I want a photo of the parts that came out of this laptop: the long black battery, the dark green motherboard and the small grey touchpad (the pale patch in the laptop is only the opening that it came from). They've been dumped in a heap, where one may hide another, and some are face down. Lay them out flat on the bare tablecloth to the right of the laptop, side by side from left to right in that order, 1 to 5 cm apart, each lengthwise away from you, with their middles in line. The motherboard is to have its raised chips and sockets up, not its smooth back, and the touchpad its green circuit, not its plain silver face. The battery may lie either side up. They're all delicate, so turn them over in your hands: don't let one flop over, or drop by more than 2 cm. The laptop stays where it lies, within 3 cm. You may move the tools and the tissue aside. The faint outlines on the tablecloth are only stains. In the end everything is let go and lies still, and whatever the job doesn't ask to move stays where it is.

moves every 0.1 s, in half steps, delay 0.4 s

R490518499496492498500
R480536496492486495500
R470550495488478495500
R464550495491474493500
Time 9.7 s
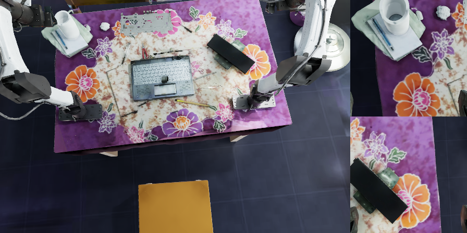C575 R603672406497589545600501506098 L379673390500590543600498503098

R460554494491470491500
R459558492489466489500
R457560490487464489500
R459562490487464489500
R459566492487464489500
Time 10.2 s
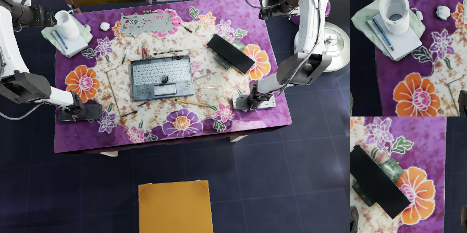C575 R599682405493593536599501516098 L379673390500590543600498503098

R458572494485464489500
R458572494485464489500
R458572494485466489500
R459572492485466489500
R459572492483464488500
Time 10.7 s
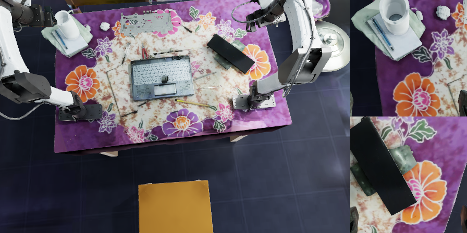C575 R590696403492597524592499538098 L379673390500590543600498503098

R459572492483464488500
R460572494485464491500
R474548496491476493500
R478544494493478493500
R478540498495480493500
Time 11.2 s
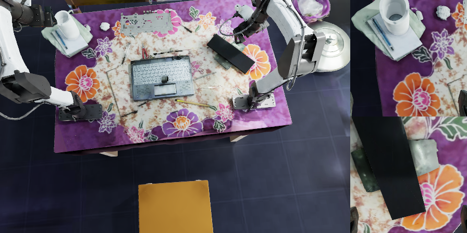C575 R581712401494599509582500558098 L379673390500590543600498503098

R476546496491478493500
R484532497492484495500
R490526499498490498500
R492524499500492498500
R492526497500494498500
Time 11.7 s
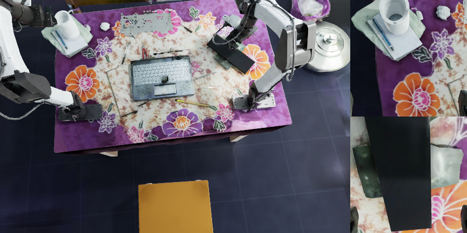C575 R576722400497600502573501569098 L379673390500590543600498503098

R494524497498494498500
R494522497500494498500
R494522499500494498500
R494520497498494498500
R494520499498494498500
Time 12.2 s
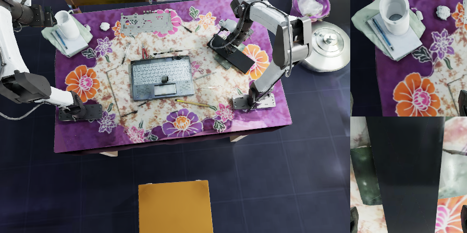C575 R574729400498600498569502572098 L379673390500590543600498503098

R494514499
R494508499
R496504500
R496504500
R496504500
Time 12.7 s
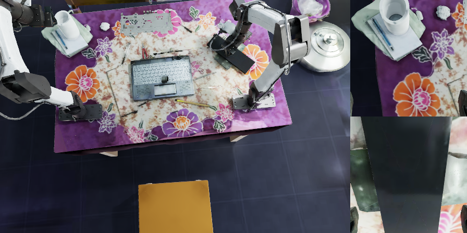C575 R574733399498600498568503573098 L379673390500590543600498503098

R496502500
R496502500
hold
hold
hold
hold
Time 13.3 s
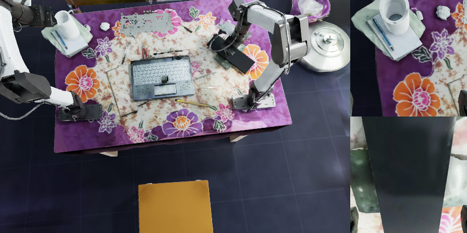C575 R574733399499600498567503574098 L379673390500590543600498503098

R500514500
R500526502
R502524498
R502522496
R502518500
R502520500
R502518498500502500500
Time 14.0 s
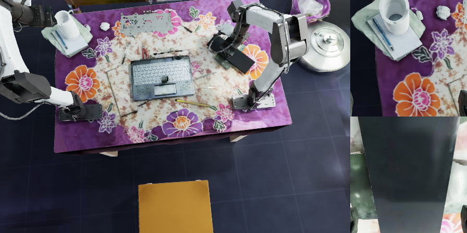C575 R573736400499600498566502575098 L379673390500590543600498503098

R504516498
R504516500
R504516500
R504512500
R504504498
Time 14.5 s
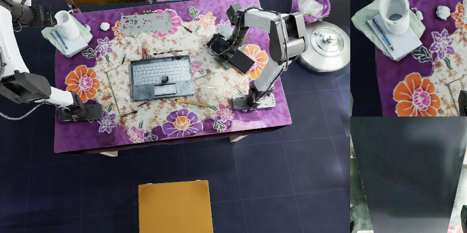C575 R573740400499600498566502575098 L379673390500590543600498503098

hold
hold
hold
hold
hold
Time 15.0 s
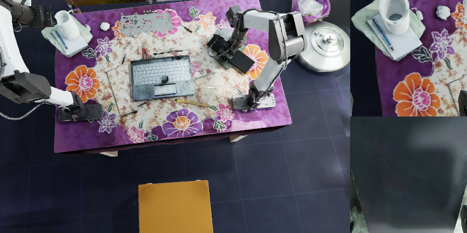C575 R573743399499600498566502575098 L379673390500590543600498503098

hold
hold
R502500502500502500475
R500500502500502500475
R500500500500502500488
R500500500500500502491
R500500500500500502491
R498500500500500502491
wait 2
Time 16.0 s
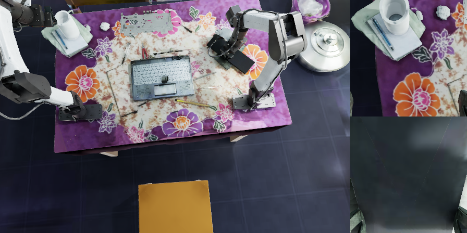C575 R574743400499600498566502575084 L379673390500590543600498503098

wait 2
R498486500
R496472500500504500490
R486464497502508500490
R476456500504514500490
R460452500508524503490
R442448503512530503490
R428452499514540503490
R418460493514548503490
R415468486512556503490
R413470484512560503490
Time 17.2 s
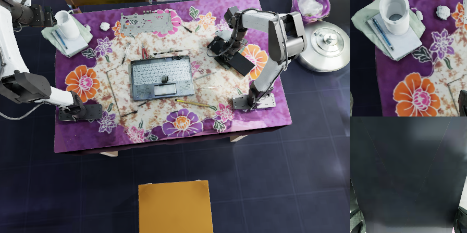C575 R573742395502600493571504571084 L379673390500590543600498503098

R411472484512562503490
R409476482510564503490
R417484482508562503490
R423492483504558502490
R435500484504550502490
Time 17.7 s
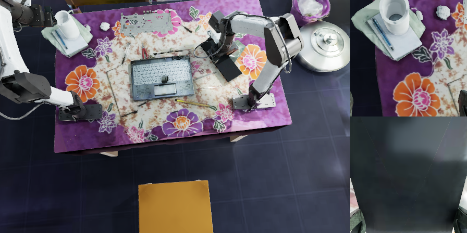C575 R558739389502600495587501549084 L379673390500590543600498503098

R439502488504542504490
R452498498506530505490
R463502505504520504490
R469506509506512505490
R471510509506506505490
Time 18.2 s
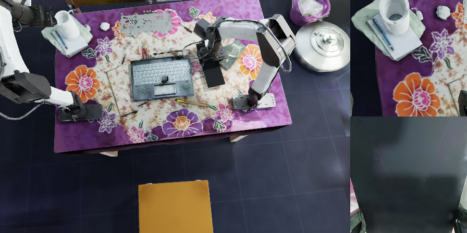C575 R546740383502600496598498519084 L379673390500590543600498503098

R478508504504502504490
R484510501
R488512497
R492516495
R495518493
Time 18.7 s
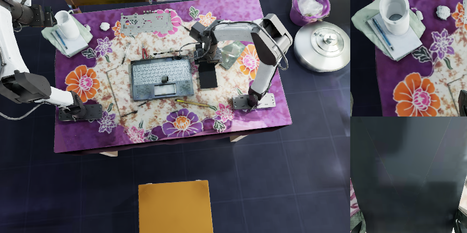C575 R542743383501600497600499508083 L379673390500590543600498503098

R493512493
R493504493
R492500495
R492500495
R492500495
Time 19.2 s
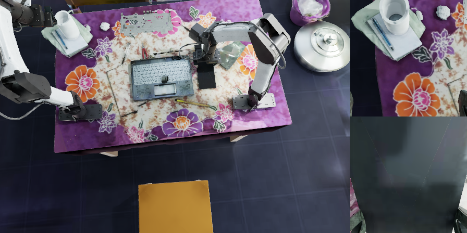C575 R541746384500600498600500507083 L379673390500590543600498503098

R492500495
R492500495
R494500497
R496500500
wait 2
R498498500500500500515
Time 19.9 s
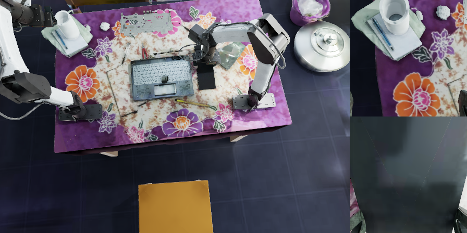C575 R541746383500600498600500508083 L379673390500590543600498503098

R498498500500500500515
R498498502500500500510
hold
hold
R498498504
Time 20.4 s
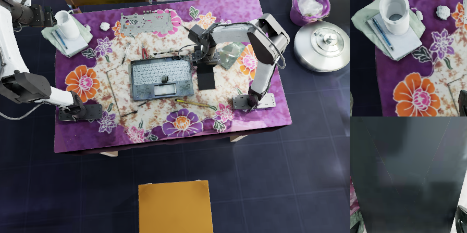C575 R541746383500600498600500508087 L379673390500590543600498503098

R500482504
R500468504
R505460509502506502500
R509454515504510504500
R520450522505520507500
R527446531509526507500
R543452536509536507500
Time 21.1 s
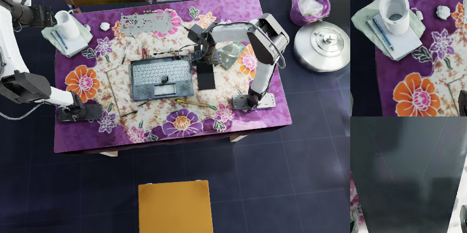C575 R541745383502600496600498508097 L379673390500590543600498503098

R551460539507540507500
R563468540508546505500
R571476537506550503500
R578480531504552500500
R580486525502550500500
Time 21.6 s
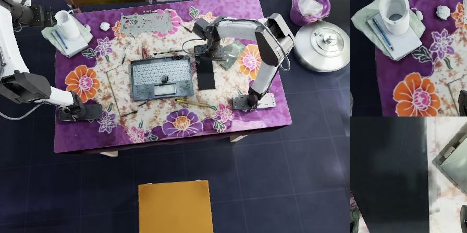C575 R546739385501600496600499495097 L379673390500590543600498503098

R559490513502536500500
R551492509502532498500
R550492506502530498500
R551492509502530498500
R548492506502526498500
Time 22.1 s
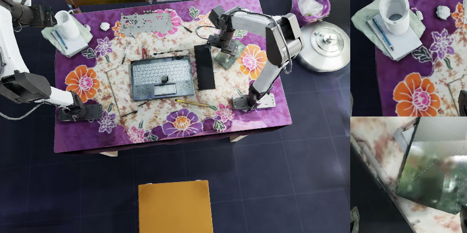C575 R559735394499600499593501463097 L379673390500590543600498503098

R540496502502520498500
R534500499502518498500
R532502499502516498500
R532502499502514498500
R530502501502514498500
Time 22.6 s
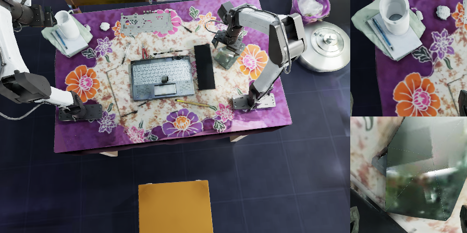C575 R566735398499600499585501448097 L379673390500590543600498503098

R528504501502514498500
R524504500502510498500
R520504496502508498500
R516502495
R517502493
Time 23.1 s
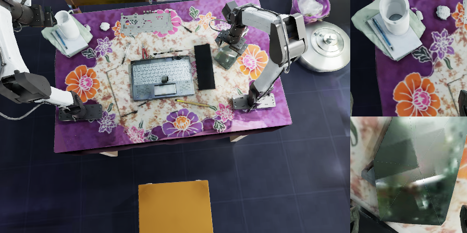C575 R569736398499600498581500441097 L379673390500590543600498503098

R514500495
R514500495
R512498497
R508496499
R506496501
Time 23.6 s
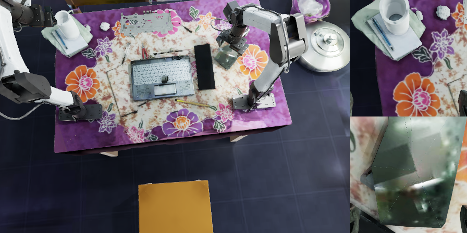C575 R570736399499600499580500439097 L379673390500590543600498503098

R504498500
hold
hold
hold
hold
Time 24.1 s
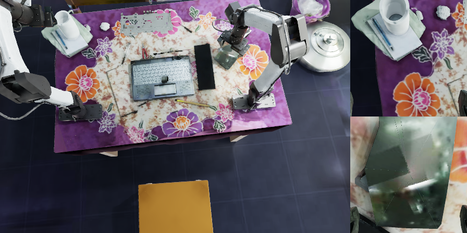C575 R572736398499600499579500438097 L379673390500590543600498503098

R500514502
R498526502
R500524498500500498500
R501526494
R501528494
R499530494
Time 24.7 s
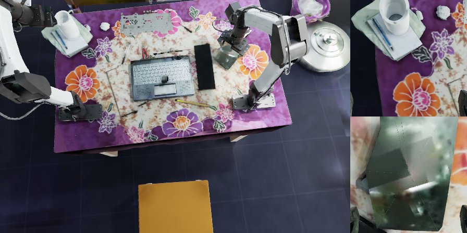C575 R572737399499600501578501438097 L379673390500590543600498503098

R499532492
R499532492494500495500
R501534492494500495500
R501532492494500495500
R499528490492498495500
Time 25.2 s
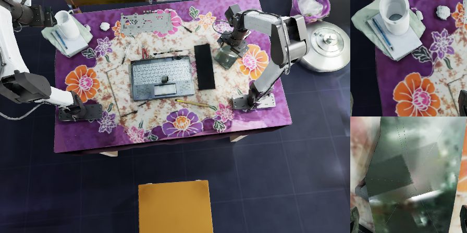C575 R572740400499600504578503437097 L379673390500590543600498503098

R499522490492498495500
R499518490492498497500
R497516490494498497500
R497516490494498497500
R497516492494498497500
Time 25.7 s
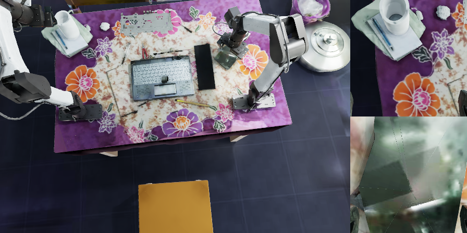C575 R572743400500600505577503437097 L379673390500590543600498503098

R497512494494498497500
R496508496
R496502498
hold
R498500500500498500478
R500500502500500500478
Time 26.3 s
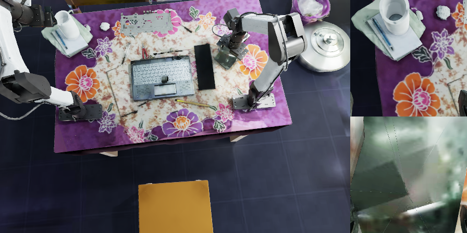C575 R573745399501600502577501437097 L379673390500590543600498503098

R500500502500500500489
R500500502500500500491
R500500502500500500491
R500500502500500500491
hold
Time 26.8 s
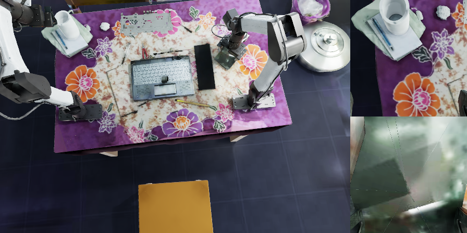C575 R572745398501600502578500437085 L379673390500590543600498503098

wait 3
R498480502 L518506506499502492500
R496460502500498502490 L537512509497504484500
R487448507505498507490 L555518513496504476500
R476438518511496513490 L567522516495504469500
R462430521514494521490 L577526517493504463500
R450424522518492528490 L585528520492506459500
R438426520519488534490 L591528520492506457500
R430430516518486540490 L593528520492506455500
